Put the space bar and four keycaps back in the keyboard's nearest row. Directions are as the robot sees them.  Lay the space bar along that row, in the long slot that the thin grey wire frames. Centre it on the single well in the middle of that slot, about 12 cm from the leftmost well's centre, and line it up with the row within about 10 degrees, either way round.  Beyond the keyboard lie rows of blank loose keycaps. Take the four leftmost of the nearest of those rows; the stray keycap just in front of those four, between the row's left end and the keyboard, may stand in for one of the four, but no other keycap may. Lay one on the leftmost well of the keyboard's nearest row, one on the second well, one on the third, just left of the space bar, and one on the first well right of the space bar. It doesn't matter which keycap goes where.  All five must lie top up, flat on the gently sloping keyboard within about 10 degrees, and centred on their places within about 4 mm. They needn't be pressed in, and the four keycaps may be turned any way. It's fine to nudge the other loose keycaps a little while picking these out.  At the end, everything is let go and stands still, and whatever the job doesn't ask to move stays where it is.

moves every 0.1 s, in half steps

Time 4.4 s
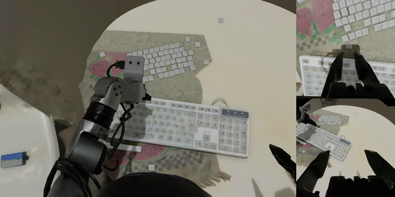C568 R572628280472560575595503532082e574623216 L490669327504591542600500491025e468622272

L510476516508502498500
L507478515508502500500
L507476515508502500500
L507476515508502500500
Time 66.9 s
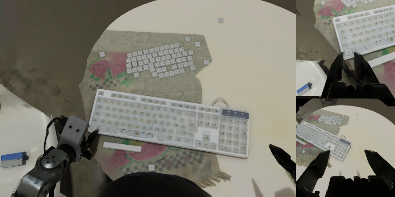C568 R572628280472560575595503532082e574623216 L461670299536563569588502453024e430630226

L502482498
L498474498
L512466489494520508500
L525460482486540520500
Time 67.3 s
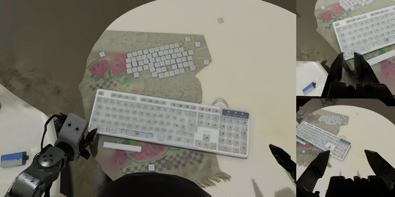C568 R572628280472560575595503532082e574623216 L461665299537565566584506447024e428626228

L541470474480558529500
L548486467476566532500
L548504457471572535500
L543510455470574540500
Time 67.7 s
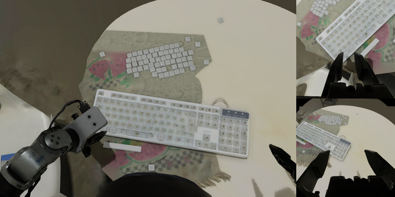C568 R572628280472560575595503532082e574623216 L471659296546579540552513416024e425617243

L537516455471572543500
L532520452469572544500
L528528453471570543500
L529534455473568543500
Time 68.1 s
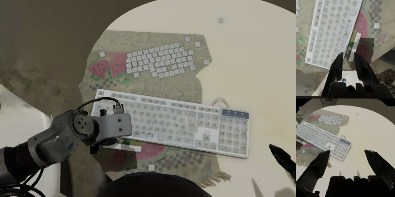C568 R572628280472560575595503532082e574623216 L480660289537593508505507400024e430611258

L519538465479548533500
L509536477487530525500
L502524489492512512500
L502508500499506504500
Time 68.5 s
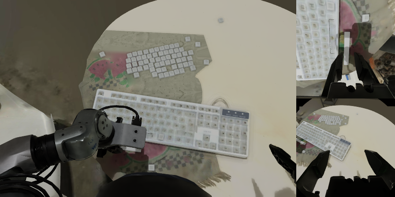C568 R572628280472560575595503532082e574623216 L482665285524597494486498401024e436612264

L499500506
L503496505
L502496508
L502496508
L502496508
L502496508
L502496508
L502496508
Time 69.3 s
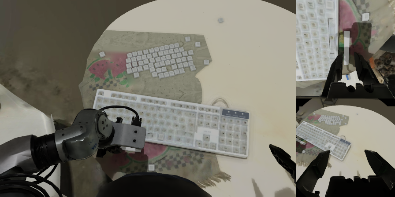C568 R572628280472560575595503532082e574623216 L481665285524597494485498401024e436612264

L503496505
L503496503
L502496502
L502498502
L502498502
L502498502
L502498502
L502498502
L502498502
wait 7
L498512502
L497526503
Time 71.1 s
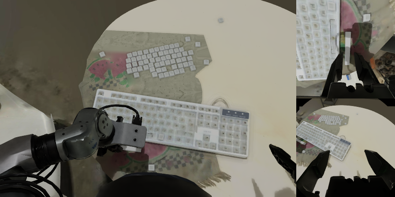C568 R572628280472560575595503532082e574623216 L482666286525597495485499401024e436612264

L494538501
L493544497
L495538497
L497532497
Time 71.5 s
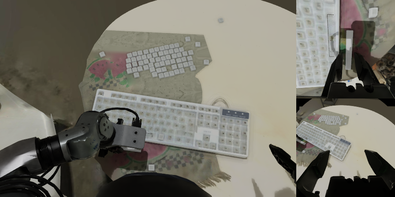C568 R572628280472560575595503532082e574623216 L482672286525597496485499401024e436615264

L497524497
L497520497
L495516495
L497514495
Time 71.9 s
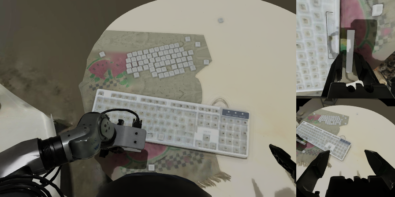C568 R572628280472560575595503532082e574623216 L482674286525597496485500401024e437616263

L496510493497500503485
L494510493497498503485
L493510489495498503492
L493510489495500503494
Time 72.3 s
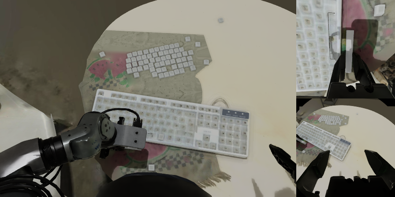C568 R572628280472560575595503532082e574623216 L482674287525597497485501401015e437616264

L493510489494500501494
L493510489494500501494
L493510489
L493510489
L493510489
L493510489
L493510489
L493510489
L493510489
L493510489
L493510489
L493510489497498503504
L496502491497498503490
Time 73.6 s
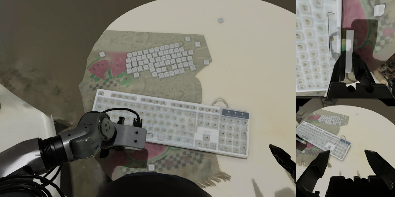C568 R572628280472560575595503532082e574623216 L482674287525597497485501401015e437616264

L497494495
L497478495494500501504
L499466494
L506460499500500500490
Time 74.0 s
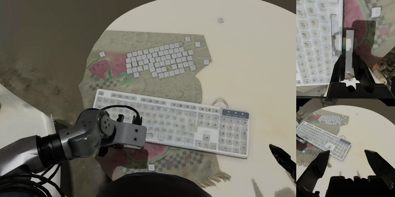C568 R572628280472560575595503532082e574623216 L482669288524597497485501401015e437614265

L515460503505502497490
L531472518509504496504
L545484527513506493500
L542502532511502495500
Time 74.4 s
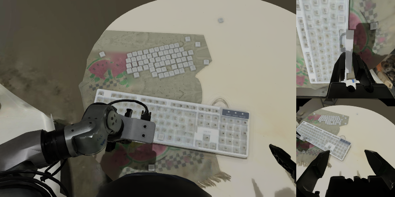C568 R572628280472560575595503532082e574623216 L489664291528596502482507402015e440613267

L531516530510500498490
L517522521506500501490
L507522513504500501504
L499514506
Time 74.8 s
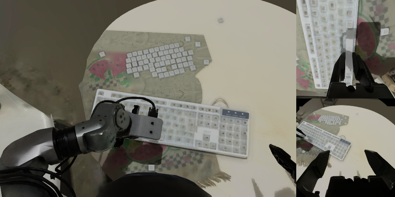C568 R572628280472560575595503532082e574623216 L492667294528596506482511402015e443615269

L498510500
L498508498498500502490
L498506498
L497506497498500502504
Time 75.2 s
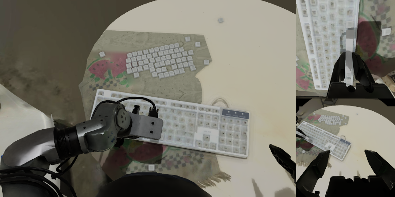C568 R572628280472560575595503532082e574623216 L492668294528596506482511402015e444615269

L498504498
L498504498
L498504498498502500490
L498502498
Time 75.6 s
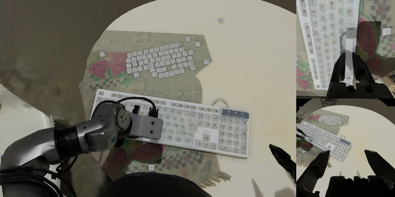C568 R572628280472560575595503532082e574623216 L492668294528596506482511402015e444615269

L498502498500500500504
L496502499
L496502499
L496504499498500502490
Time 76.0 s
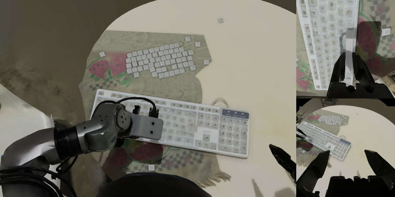C568 R572628280472560575595503532082e574623216 L493668294528596506482511402015e444615269

L496504499
L496504499498500502504
hold
hold
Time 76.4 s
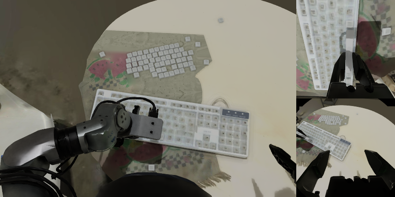C568 R572628280472560575595503532082e574623216 L492668294528596505482511402015e444615269

hold
L498506498
L498508498
L498510498
L500512498
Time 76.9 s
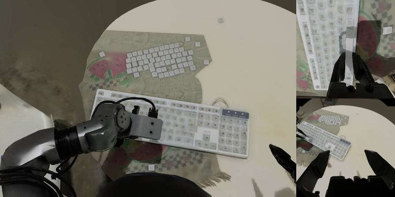C568 R572628280472560575595503532082e574623216 L492669294527596505482511402015e444616269

L500512498
L500510498500502500490
L499510496500502500504
L499508496
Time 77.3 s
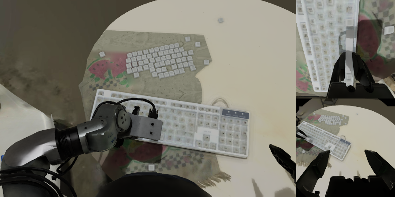C568 R572628280472560575595503532082e574623216 L492670294527596506481511402015e444616269

L497506497
L499504496498500500490
L499504496
L497506497498498500504
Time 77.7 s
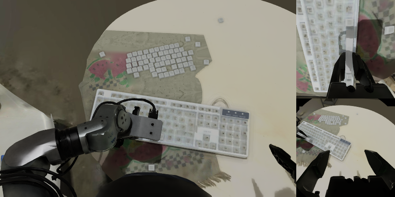C568 R572628280472560575595503532082e574623216 L492670294528596506481511402015e444616269

L497504497
L499504496
L499504496
L499504496
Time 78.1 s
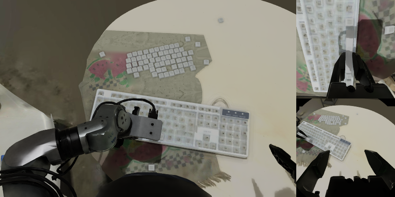C568 R572628280472560575595503532082e574623216 L492670294527596506481511402015e444616269

L499504496
L499504496
L499504496
hold
hold
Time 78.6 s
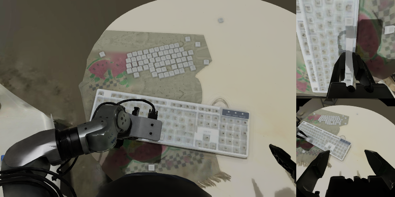C568 R572628280472560575595503532082e574623216 L492670294527596505481511402015e444616268

hold
L500500500
L500500502
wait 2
L500500500500500500514
L500500500500500500507
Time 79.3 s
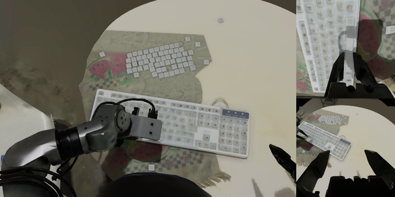C568 R572628280472560575595503532082e574623216 L492670295528596506482511402021e444616268

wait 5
L500500500
hold
L500494500
L500490500
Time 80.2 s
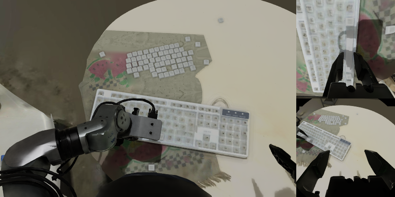C568 R572628280472560575595503532082e574623216 L492670294527596505482511402022e444616269

L500482498
L500474502
L487448505502500498508
L473426508501498496508
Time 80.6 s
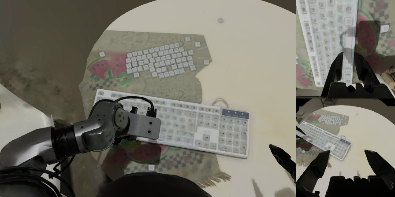C568 R572628280472560575595503532082e574623216 L489665295527596505482511402027e441613268

L436428514497484486510
L409442516490474476507
L390458521486464466507
L393464526487462462500
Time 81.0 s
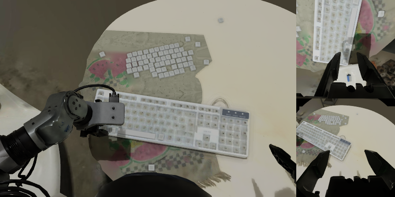C568 R572628280472560575595503532082e574623216 L471657296536593504502503400037e430607259

L412470526492466465500
L430472526497472470500e480496466
L464480520500484482500e492504481
L483482516504492491500
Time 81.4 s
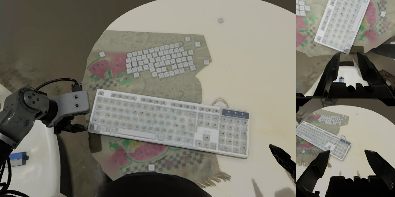C568 R572628280472560575595503532082e574623216 L459655299548587506517497402038e425606252

L498486511505500497500
L499490506
L497494505
L497494505
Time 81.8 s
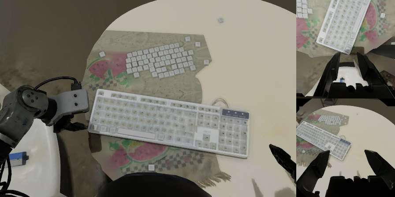C568 R572628280472560575595503532082e574623216 L459655299549587506516498401038e425606252

L495494505
L497494505
L497494505
L497494505
L497494505
L497494505
L497496505
L497498503
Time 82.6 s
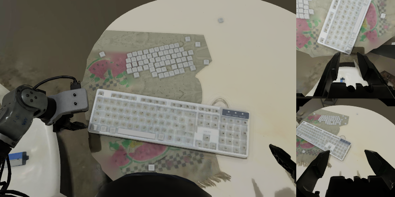C568 R572628280472560575595503532082e574623216 L459654300549587507517499401038e425605252

hold
hold
hold
hold
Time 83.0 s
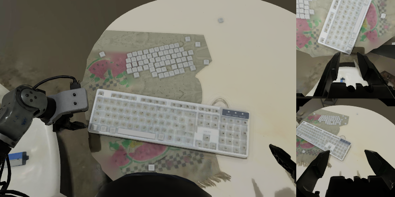C568 R572628280472560575595503532082e574623216 L459654300549587507517499401038e425605252

hold
hold
hold
hold
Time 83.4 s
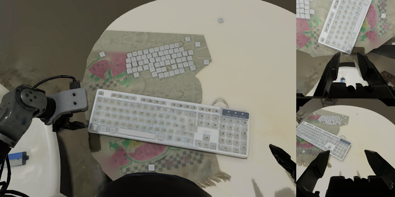C568 R572628280472560575595503532082e574623216 L459654300549587508517499401038e425605252

hold
hold
hold
hold
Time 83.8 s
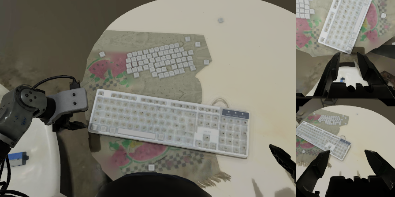C568 R572628280472560575595503532082e574623216 L459654300549587508517499401038e425605252

done
